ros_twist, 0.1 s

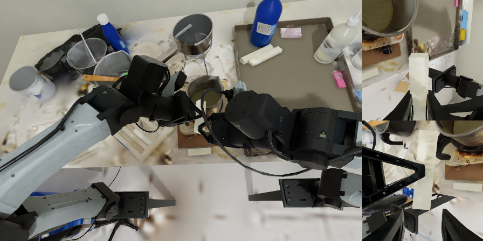R 158 -8 258, 37 62 -69, -1 -74 -67, 42. L 210 21 242, 7 -71 -70, -10 -71 70, 17. Camera -8 8 727, 39 10 -92, -5 -99 -14

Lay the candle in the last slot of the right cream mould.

right_twist: {linear: {x: 0.001, y: 0.003, z: -0.055}, angular: {x: -0.29, y: -0.13, z: 0.58}}
right_gripper: {position: 0.042}
left_twist: {linear: {x: 0.010, y: 0.103, z: 0.007}, angular: {x: 0.24, y: 0.08, z: 0.25}}
left_gripper: {position: 0.003}
